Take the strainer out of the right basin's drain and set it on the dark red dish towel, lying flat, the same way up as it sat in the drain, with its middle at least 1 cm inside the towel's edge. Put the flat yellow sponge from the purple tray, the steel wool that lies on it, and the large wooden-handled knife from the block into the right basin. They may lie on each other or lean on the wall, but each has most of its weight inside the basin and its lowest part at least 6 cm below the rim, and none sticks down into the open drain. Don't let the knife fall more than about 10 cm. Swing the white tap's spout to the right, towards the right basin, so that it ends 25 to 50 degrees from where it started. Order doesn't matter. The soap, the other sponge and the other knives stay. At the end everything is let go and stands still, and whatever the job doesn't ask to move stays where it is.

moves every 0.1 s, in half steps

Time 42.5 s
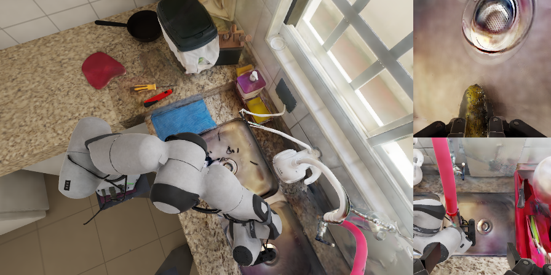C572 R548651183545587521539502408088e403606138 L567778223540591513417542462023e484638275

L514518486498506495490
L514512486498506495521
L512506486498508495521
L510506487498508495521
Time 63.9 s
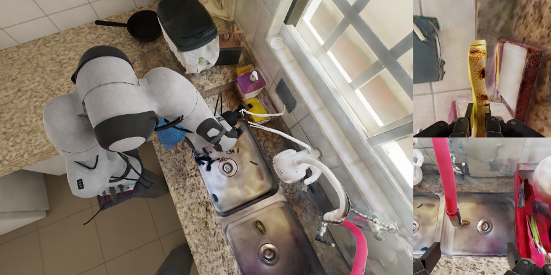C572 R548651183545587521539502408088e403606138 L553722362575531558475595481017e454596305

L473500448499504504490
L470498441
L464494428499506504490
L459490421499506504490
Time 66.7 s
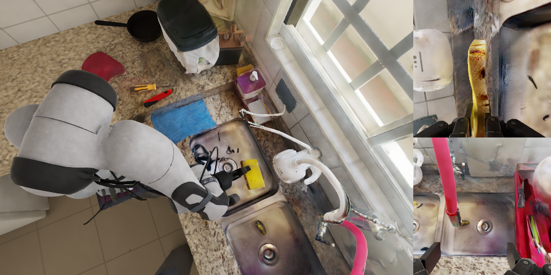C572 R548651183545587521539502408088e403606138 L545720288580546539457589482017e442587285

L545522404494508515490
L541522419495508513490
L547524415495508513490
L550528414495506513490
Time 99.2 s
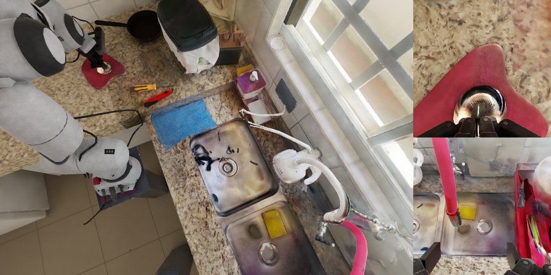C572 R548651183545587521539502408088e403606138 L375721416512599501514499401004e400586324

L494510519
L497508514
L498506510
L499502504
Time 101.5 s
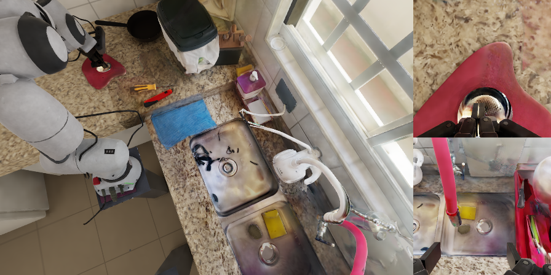C572 R548651183545587521539502408088e403606138 L374722418512599501513500401004e400587326

hold
hold
hold
L499472502
L499442502
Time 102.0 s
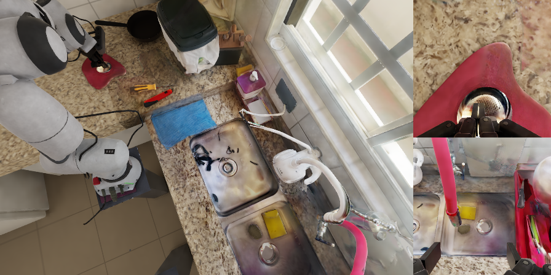C572 R548651183545587521539502408088e403606138 L375721418512599502513500401004e400586324

L506416496500504500496
L510400491499506502514
L536402476502518505500
L561408460503526508505
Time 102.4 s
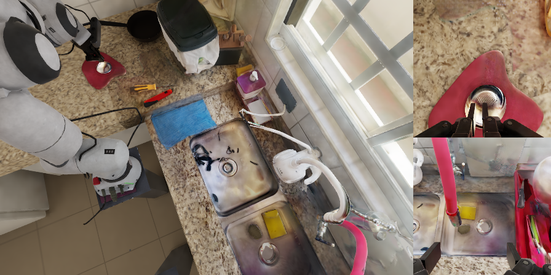C572 R548651183545587521539502408088e403606138 L377708418512599504507503400014e401583316

L581428448504532510500
L588442443504536510494
L581452442505534509500
L574456444505534509505
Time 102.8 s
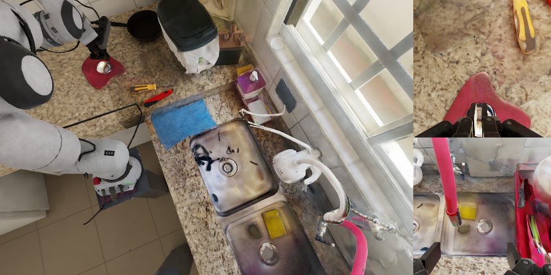C572 R548651183545587521539502408088e403606138 L390699412509599506490507401010e403580302

L572456445505536509500
L568458448507536509500
L570456448507536509500
L573456447507538509500
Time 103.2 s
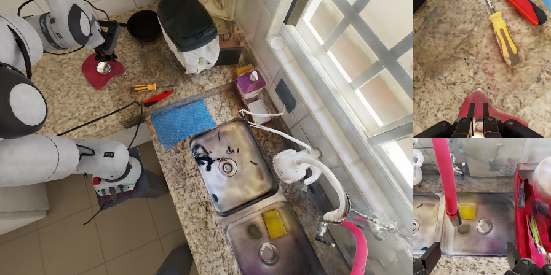C572 R548651183545587521539502408088e403606138 L401693405507599509472511405013e404579290

L570456448507536509500
L570454448507538509506
L570454450506538511506
L569454452506536511500
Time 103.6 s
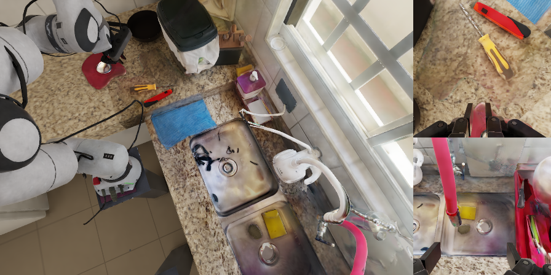C572 R548651183545587521539502408088e403606138 L413686399505599513454514412019e403579278

L569454452506536511500
L570454450506536511500
L570454450509536510500
L570456450510534513506
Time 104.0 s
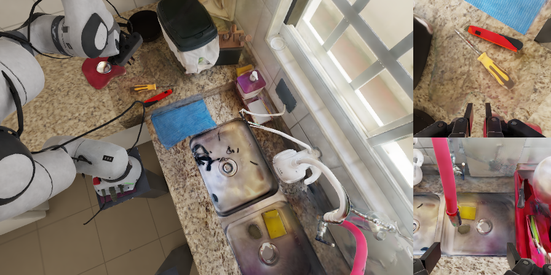C572 R548651183545587521539502408088e403606138 L425680393504599517439515422020e402582268

L570456450510534513506
L571456451512532513505e466524441
L552466463509524510500
L552468463511522511500
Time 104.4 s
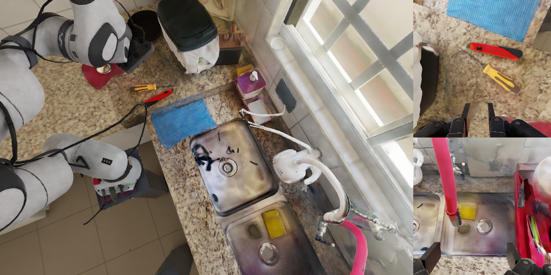C572 R548651183545587521539502408088e403606138 L435674387502597523427517434025e398585259

L554466461510522513500
L565464457513524516500
L554468463510520513500
L554468461512518513500
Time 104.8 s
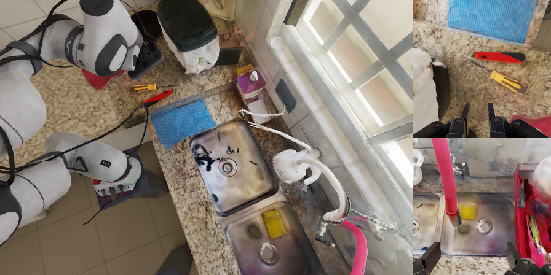C572 R548651183545587521539502408088e403606138 L445670381501596528418517445025e396588254

L557466460514516512500
L567462458517518516500
L554468463514514512500
L556468462516512513500
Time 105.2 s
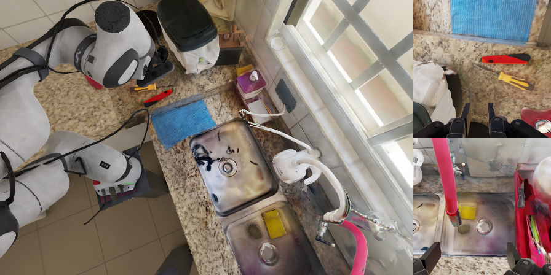C572 R548651183545587521539502408088e403606138 L454665376499593536412516455025e394591249

L559468461516512513500
L567464456520514515500
L555470464516512513500
L558468463516512513500e480506496
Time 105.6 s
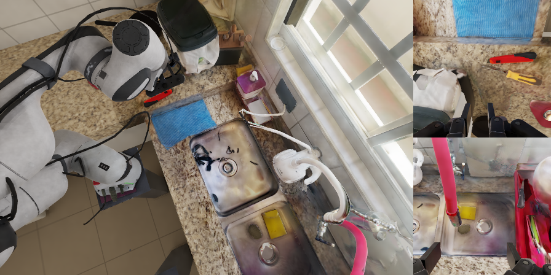C572 R548651183545587521539502408088e403606138 L463662370497589545408515464025e392593245

L562464463518512514500e483504500
L574462456520514515500
L564464465517510511500
L566460464517510511500
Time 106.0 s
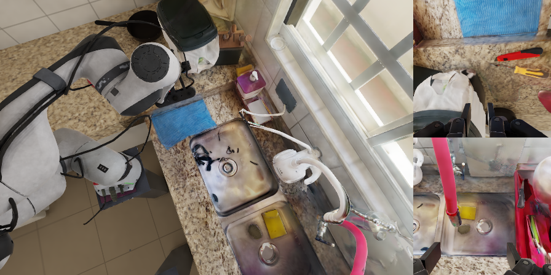C572 R548651183545587521539502408088e403606138 L472659364496584554404512474025e390595243

L570458466519512512500
L581454459522514515500
L568460465517510511500
L574460472519510512500
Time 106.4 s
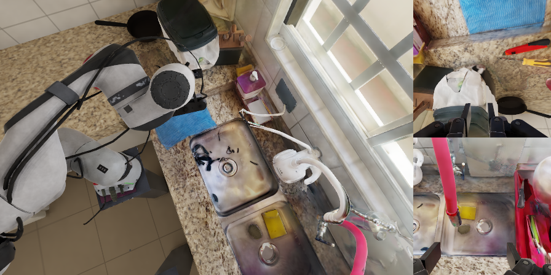C572 R548651183545587521539502408088e403606138 L482654359496578563402509482025e391596242

L581458481521512513500
L595456484524512514500
L579466491518508509500
L584468510519506507500e551466534
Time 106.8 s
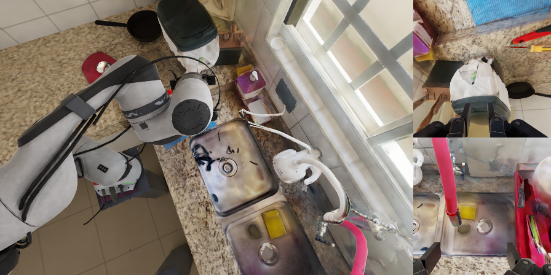C572 R548651183545587521539502408088e403606138 L491650355495569572401504490025e395596241

L589468529521506506500e565462541
L605466540524508505500
L594476534518508503500
L592480545517506500508
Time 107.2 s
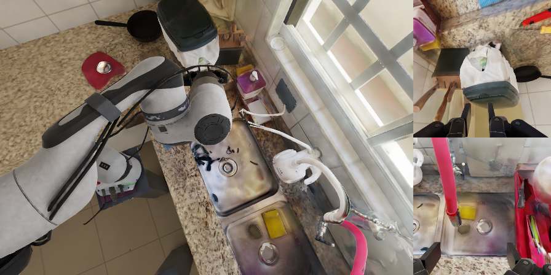C572 R548651183545587521539502408088e403606138 L500646359494560580400500493026e403594243

L588480559518504499508
L594478572520504499506
L581484561514504497500
L582484565515504495500
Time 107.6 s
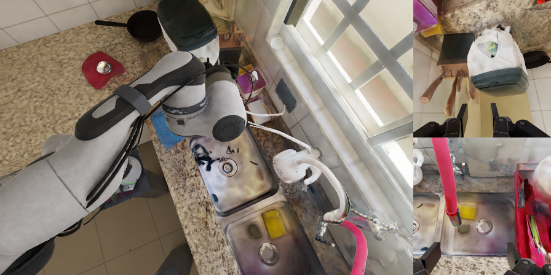C572 R548651183545587521539502408088e403606138 L508645368494551586400497495034e414592246

L582484570515504495500
L584482575517502494500
L576484563514502493500
L572482557512502492506
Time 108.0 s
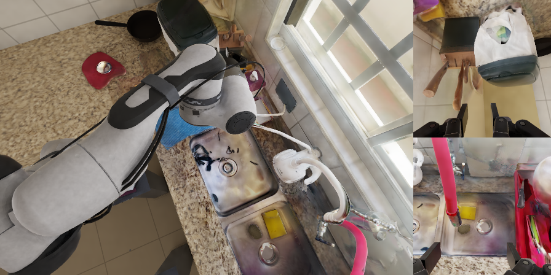C572 R548651183545587521539502408088e403606138 L514645378493543590400496494034e424591250

L568480551510504491506
L564478545510504491505
L560480539507504492500
L556480533506504491500e527486545
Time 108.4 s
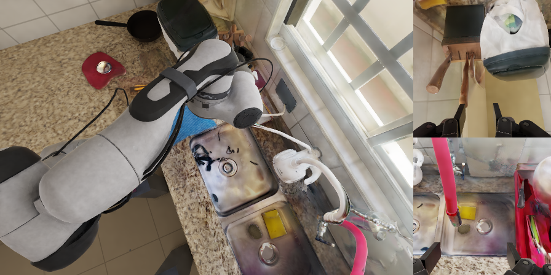C572 R548651183545587521539502408088e403606138 L518644384493538592400496494040e431591253

L552480527506504491500
L549480524504504491500
L545480522504504491500
L543480522504504491500
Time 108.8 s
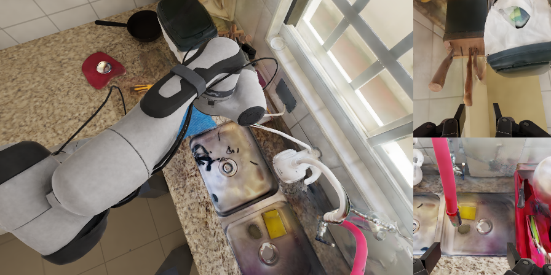C572 R548651183545587521539502408088e403606138 L521644387492535593400496493040e435591255

L543480522504506491500
L543480517502506490500
L538480513500506489500
L536480508500504489500
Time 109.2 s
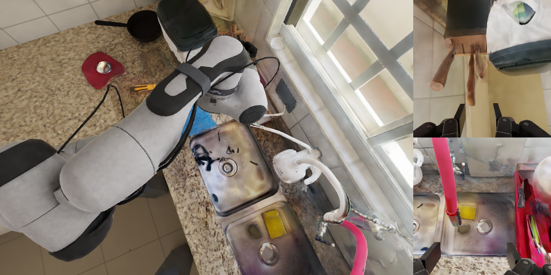C572 R548651183545587521539502408088e403606138 L522644389493533594400496494040e436592256

L535480505500504489500
L533482505499504491500
L533480505499504491500
L526484504499504493500
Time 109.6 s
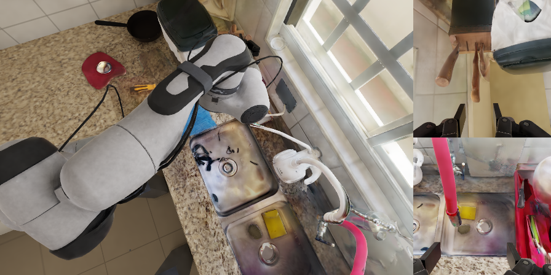C572 R548651183545587521539502408088e403606138 L525642389495533594400498495040e437591257

L517492505498502495500
L507498503
hold
hold
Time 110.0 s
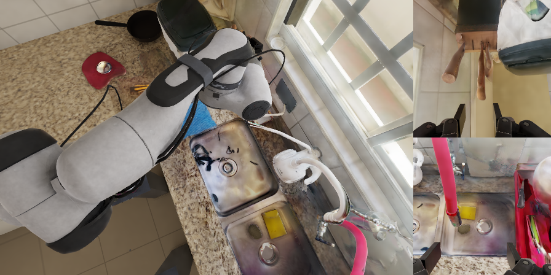C572 R548651183545587521539502408088e403606138 L527642390496535594400500496040e436590260

L497500497
L497500497
L497498497
L494498498
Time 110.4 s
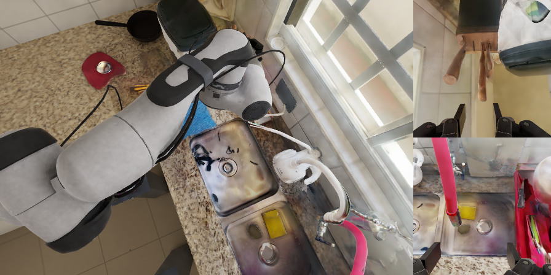C572 R548651183545587521539502408088e403606138 L527642390497535594400500496040e436590260

L494496500
L494496500
L494496500
L494496500
L496498499
hold
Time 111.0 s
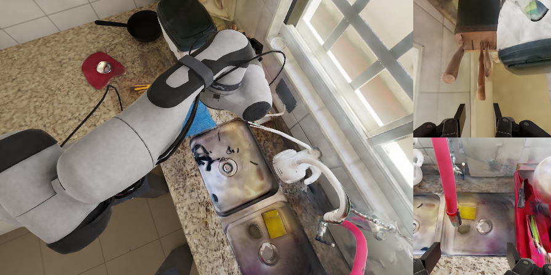C572 R548651183545587521539502408088e403606138 L527642390496534594400500496040e436590260

hold
hold
hold
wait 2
L498512516
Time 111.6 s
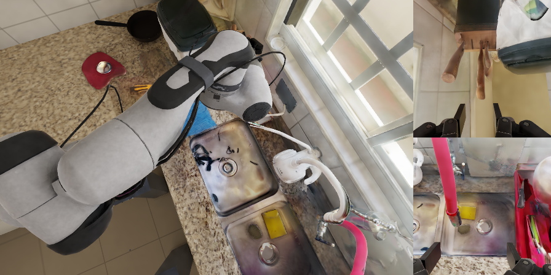C572 R548651183545587521539502408088e403606138 L527641390496533594400500495040e437590259

L497522533
L498530549
L503534557
L508530555499506497500
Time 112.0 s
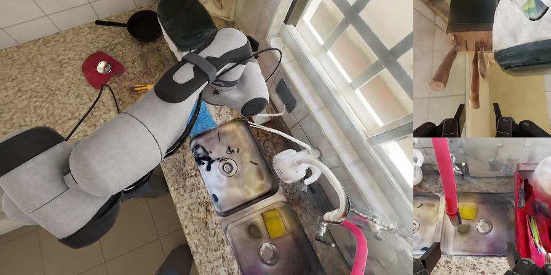C572 R548651183545587521539502408088e403606138 L524646396493533594400499493040e440591262

L514524551497506497500
L516512535497506497500
L520506530499506497500
L522504526499508497500
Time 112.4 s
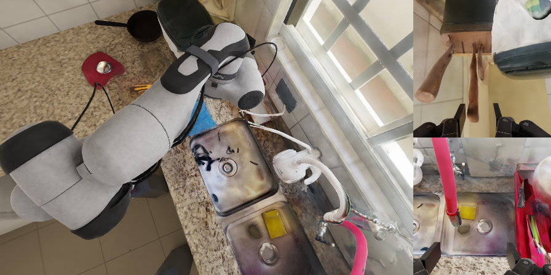C572 R548651183545587521539502408088e403606138 L523648401493533594400499493040e443592264

L524504527499508497500
L522502522499506497500
L522500520499506497500
L522500520499506497500
